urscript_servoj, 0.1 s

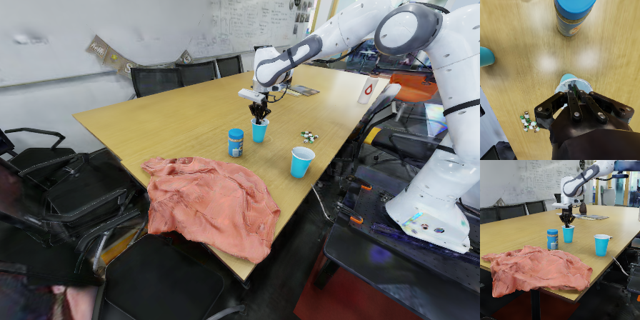R joints -9 39 2 -86 -3 125 90, 703 -93 121, -2 1 -100, 99 -13 -3, 8. Camera 257 697 565, 45 -65 -61, -80 -60 4
servoj([-0.1640, 0.6836, 0.0388, -1.4976, -0.0465, 2.1743, 1.5652])
rq_move(231)

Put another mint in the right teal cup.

servoj([-0.1608, 0.7157, 0.0324, -1.4954, -0.0531, 2.2222, 1.5683])
rq_move(193)
